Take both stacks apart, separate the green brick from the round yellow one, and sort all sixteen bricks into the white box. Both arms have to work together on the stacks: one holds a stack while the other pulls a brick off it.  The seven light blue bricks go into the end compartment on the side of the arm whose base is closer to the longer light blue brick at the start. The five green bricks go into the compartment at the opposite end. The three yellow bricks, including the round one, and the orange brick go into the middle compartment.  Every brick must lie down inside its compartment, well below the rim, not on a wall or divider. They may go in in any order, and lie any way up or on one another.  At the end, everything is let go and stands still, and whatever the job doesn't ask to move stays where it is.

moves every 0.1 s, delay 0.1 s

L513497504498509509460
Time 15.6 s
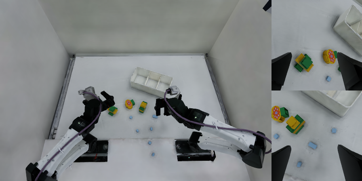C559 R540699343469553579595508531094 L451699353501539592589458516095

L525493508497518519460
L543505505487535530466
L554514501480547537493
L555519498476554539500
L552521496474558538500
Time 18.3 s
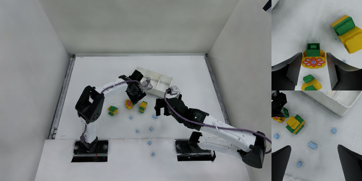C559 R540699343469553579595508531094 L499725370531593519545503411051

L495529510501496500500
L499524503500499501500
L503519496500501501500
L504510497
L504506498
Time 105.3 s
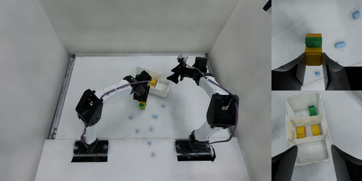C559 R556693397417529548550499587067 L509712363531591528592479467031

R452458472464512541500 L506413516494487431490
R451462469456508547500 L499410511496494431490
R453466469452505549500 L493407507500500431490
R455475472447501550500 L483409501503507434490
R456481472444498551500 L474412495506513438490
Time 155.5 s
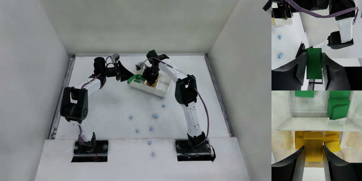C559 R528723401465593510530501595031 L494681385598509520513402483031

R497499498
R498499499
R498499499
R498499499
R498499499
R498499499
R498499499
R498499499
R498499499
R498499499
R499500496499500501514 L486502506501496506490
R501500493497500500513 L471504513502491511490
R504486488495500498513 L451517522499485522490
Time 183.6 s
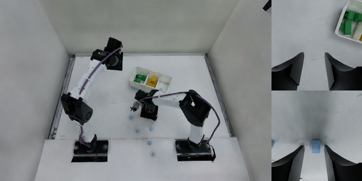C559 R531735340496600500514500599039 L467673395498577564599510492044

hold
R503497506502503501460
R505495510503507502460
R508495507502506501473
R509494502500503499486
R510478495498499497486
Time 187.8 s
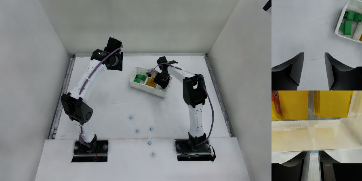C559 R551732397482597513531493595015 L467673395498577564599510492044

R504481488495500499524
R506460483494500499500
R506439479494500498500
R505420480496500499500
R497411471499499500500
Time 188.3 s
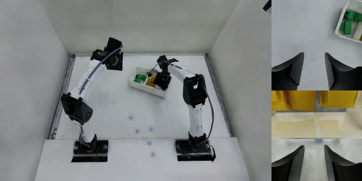C559 R552727395484598507531498595039 L467673395498577564599510492044

R491408459501497500500
R483428437499495498500
R479449422498494497500
R475471419499494497500
R472485422501494497500
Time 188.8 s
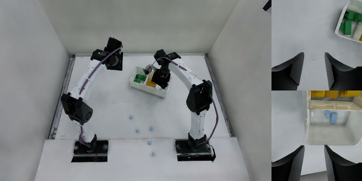C559 R545703379483598507524497597039 L467673395498577564599510492044

R470494427502494497500
R469500429504494498500
R468507429505495499500
R467511430505496501500
R464519434506495502500
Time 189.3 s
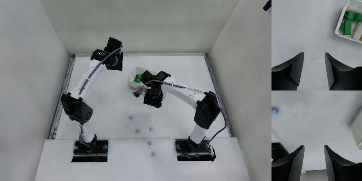C559 R532706346489599501509500600039 L467673395498577564599510492044

R461526438506494504500
R468542452505493502500
R474552466503493501500
R486552486503496500500
R494551499502498499500
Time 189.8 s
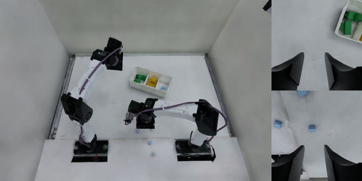C559 R522722321492600500493499600039 L467673395498577564599510492044

R500537503502499498500
R503524504501500499500
R502511504502500499500
R503504503
R502500503
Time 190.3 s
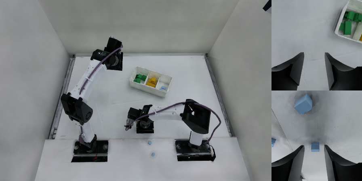C559 R524735319496600499493501600039 L467673395498577564599510492044

R502499504
R502498504
R502498504
R502498504
R502498504
R502498503
R502498503
R502498503
R502498503
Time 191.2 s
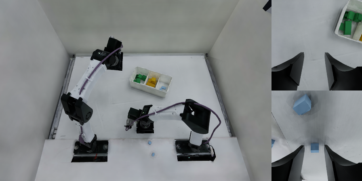C559 R524735319496600500493500600039 L467673395498577564599510492044

R502498503
R502498502
R502498502
R502498502
R501498502
R502498502
R501498501
R501498501
R501498501
R501498501
R501498501
R501498501
R501498501500500499460
R501498501500500499460
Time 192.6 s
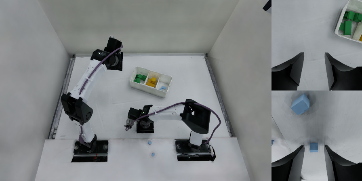C559 R524735320496600500493499600033 L467673395498577564599510492044

R501498500500500499473
R500498500500500500486
R500498501500500500486
R500498501500500500486
R503498499499500498490
R507497497498499497490
R512478499498498495490
R517459501497496494490
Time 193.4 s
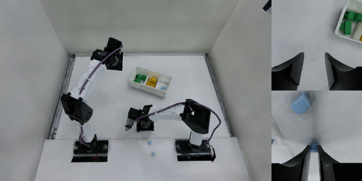C559 R525735320497600500493500600014 L467673395498577564599510492044

R519441510495495497490
R517428519493494503490
R521429537493497506490
R525436548493499506490
R528451559494502505490
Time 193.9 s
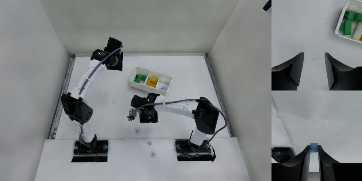C559 R529716329496600498494502600014 L467673395498577564599510492044

R527462564494504504490
R526471569495505505490
R525478572496506506490
R524485577499507508490
R522489581501507509490
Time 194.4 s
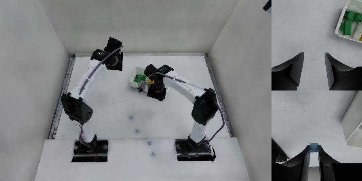C559 R540703360489599500510501600014 L467673395498577564599510492044

R515504592508506511490
R509518602514505512490
R507545578511504510490
R504564558508503508490
R499563528503500506490
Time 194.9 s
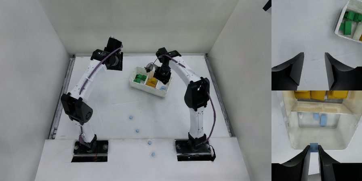C559 R549710392483598510525494597014 L467673395498577564599510492044

R496556511500499504490
R492541502500499501490
R491530498500500499490
R491518497
R493512496499500499490
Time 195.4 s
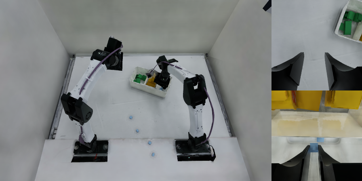C559 R551729394484598508527497596014 L467673395498577564599510492044

R495506498
R497503500
R497503500
R497503500
R497503500
R497503500
R497503500
R497503500
R497503500
R497503500
R497501501
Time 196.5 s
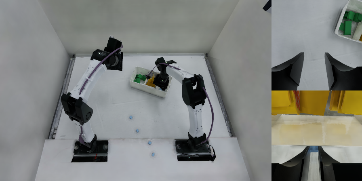C559 R551731392486599507527497596014 L467673395498577564599510492044

R497500501
R498499501
R498499501
R498499501
R498499501
R498499501
R498499501
R498499500
R498499501
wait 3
R500499497499500500522
R501499494497500500522
R504479489496501499520
R506459483494501498500
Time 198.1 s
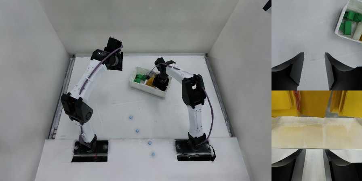C559 R550731392486599507527497596034 L467673395498577564599510492044

R506439479494504498500
R505426476495507498500
R494422466498515499500
R483419457501521499500
R467437446504526501500
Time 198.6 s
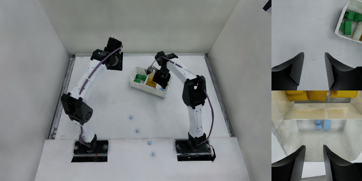C559 R549714389487599504534501594035 L467673395498577564599510492044

R457456442506529501500
R453477435506531502500
R453491435505532503500
R452501438506533504500
R451504441507534506500
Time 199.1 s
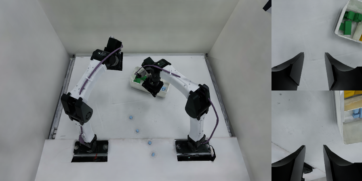C559 R529703363488599510556499583035 L467673395498577564599510492044

R450507442508533508500
R449510442508533510500
R449522444507529510500
R448533446506527509500
R453541452505520508500
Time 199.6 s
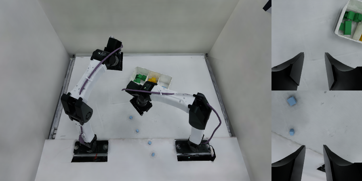C559 R510711335487598515577500564035 L467673395498577564599510492044

R458545457505515508500
R475548475504508504500
R490548489504503500500
R500537502503501498500
R506528506503501497500
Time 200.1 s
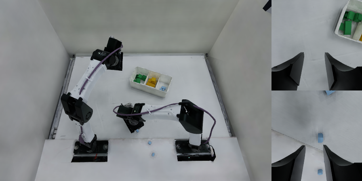C559 R499729316486598516581502558035 L467673395498577564599510492044

R508516506503501497500
R510508506503501497500
R509504507503501497500
R508503507503501498500
R508503507503501498500
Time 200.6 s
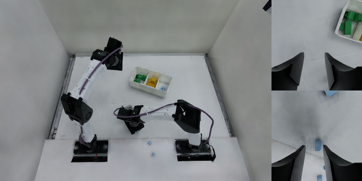C559 R500734316488598515581501558035 L467673395498577564599510492044

R508503506503501498500
R507502507503501498500
R506501506503500498500
R506501507503501498500
R506501507503501498500
R506501507503501498500
R506501507503501498500
R506501507503501498500
R506501507503501498500
R506501507503501498500
R506501506503500498500
R506501505
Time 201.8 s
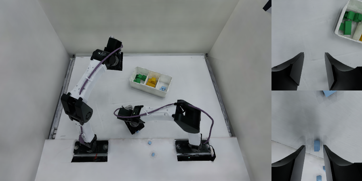C559 R501734316488598516581500558035 L467673395498577564599510492044

R505501504
R504501503
R503500503
R503500503
R503500503
R503500502
R503500502
R503500502
R503500502
R503500501
R503500501
R502500501
R502500501
R502500501
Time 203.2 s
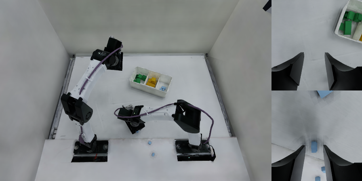C559 R502734317490598518582498558035 L467673395498577564599510492044

R502499501
R501499501
R501499501
R501499501
hold
R501499501500500500464
R501499501500500500464
R501499501500500500476
R501500501500500500491
R501500500500500500491
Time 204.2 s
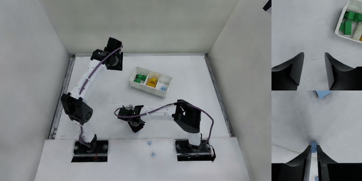C559 R502734317490598518582498557010 L467673395498577564599510492044

R501500500500500500491
R504500499500500499491
R507500498499500498491
R511481499499497496491
R517463501498495495491
R523445507495487496491
R524430513492481500491
R528427528491475504491
R534432536490471505491
R538449545489470505491
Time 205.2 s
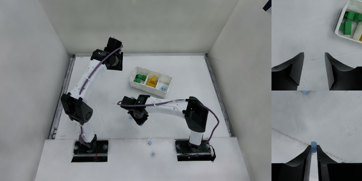C559 R509717326490599513574499567010 L467673395498577564599510492044

R537461550488469505491
R535467554491468509491
R532470557494468511491
R532477560497469513491
R531481563500470515491
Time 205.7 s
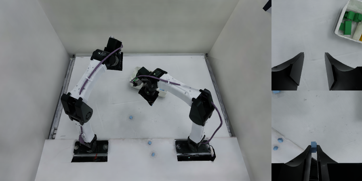C559 R525703353482598504555507583010 L467673395498577564599510492044

R529488570505472516491
R526494576509474517491
R521510583514480516491
R516524588518484516491
R508546564513490513491
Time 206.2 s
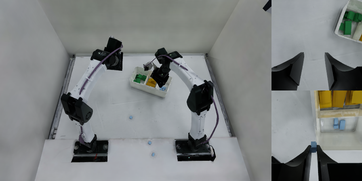C559 R541703383468595507537505593010 L467673395498577564599510492044

R501560543508494510491
R493557517503496508491
R488549503499496506491
R486535499499499504491
R486526497499500501491
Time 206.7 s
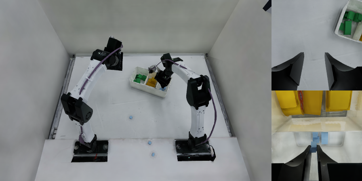C559 R548725393466594509535504594010 L467673395498577564599510492044

R487517495499501500491
R489511493498500500491
R490505494
R492503497
R492503497498501502491
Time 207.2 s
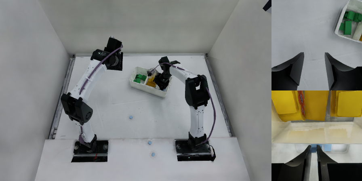C559 R547730392468594508535504594010 L467673395498577564599510492044

R492503497498501502491
R492503497498500502491
R492503497
R492503497
R492503497
R492503497
R492502497
R493502497
R494502497
R496502498
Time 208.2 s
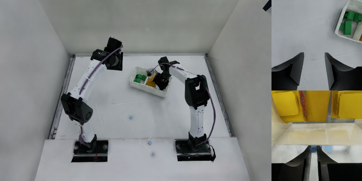C559 R546730392468594508535504594010 L467673395498577564599510492044

R497502498
R497502499
R497502499
R497502499
R497502499
R497502499
R498502499
hold
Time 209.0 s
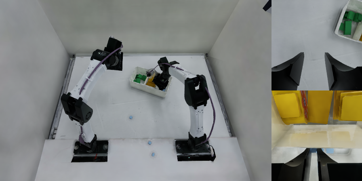C559 R546731391468594506535506593010 L467673395498577564599510492044

R498495501
R498495501
R499495498500501502531 L491495496500505500500
R500496495498501501531 L481489492499510500500
R502476489497501500528 L467484498503511499500
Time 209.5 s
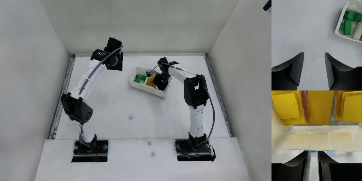C559 R545731391467594505535507593024 L467673395499577564599510490044

R507458486497500498500 L453478506507509497500
R508438482496502497500 L449486507509505497500
R507422480496504496500 L453496510510503498500
R493413475500507496500 L471510504506502499500
R481410468502508495500 L485517501503501499500
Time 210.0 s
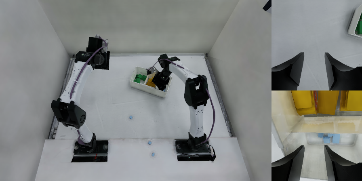C559 R545720388468595500538512592039 L448672396500575567599510489044

R462431454503509494500 L496511500502502499500
R450452446503509493500 L499504498501502499500
R441476446506509495500 L501502501501499499500
R435490452509510497500 L503506503500496500500
R435509456509510497500 L503506503500496500500
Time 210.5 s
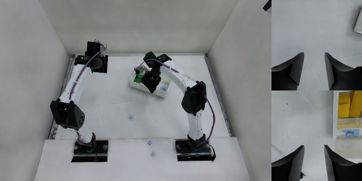C559 R525703371474596503541509591039 L446678395500576565599510489044

R433520461509510498500 L503506503500497499500
R433527461510509500500 L502506503
R434534462510508501500 L501506503
R441545465509505501500 L500505503
R447550469508503502500 L500505503
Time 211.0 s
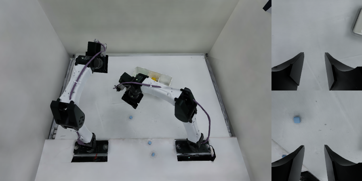C559 R498714348478597507542503591039 L446678395499576565599509490044

R467547484507501502500 L500505503
R483541496506500501500 L500504502
R497530504505501501500 L500505502
R502521508504502500500 L500505502
R504510508504502500500 L500504502
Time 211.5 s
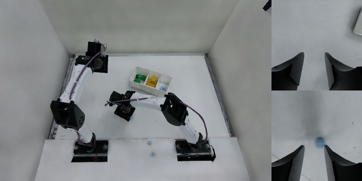C559 R489733337481598507539501592039 L446678395499576565599509491044

R504504507503501499500 L500504502
R505503507503501499500 L500504502
R504500507503501499500 L500504502
R504498507503501500500 L500504502
R504497508503501500500 L500504502
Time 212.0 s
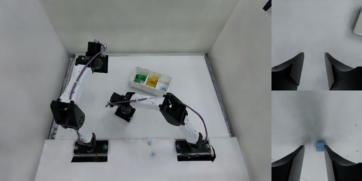C559 R490735337482598507539501592039 L446678395499576565599509491044

R503497508503501500500 L500503502
R503497508503501500500 L500502502
R503497508503501500500
R503497508503501500500
R503497508503501500500
